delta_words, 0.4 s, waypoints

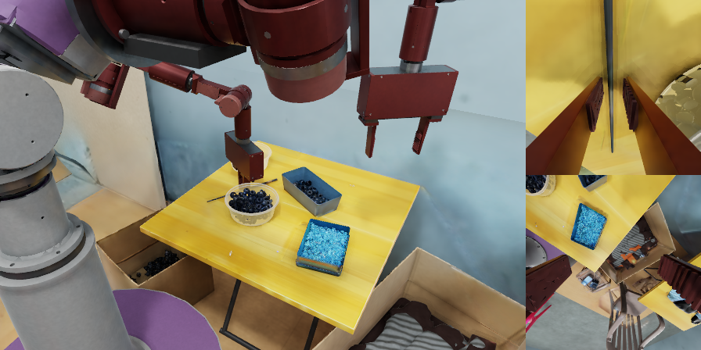R 262 354 665, 0 100 0, 99 0 14, 92. L -56 642 946, -1 100 0, 49 0 -87, 20. Camera 654, 0 53 85, 100 0 0

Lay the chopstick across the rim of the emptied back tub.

R right 0 L right 1 near 1 tipaway 0 close 20
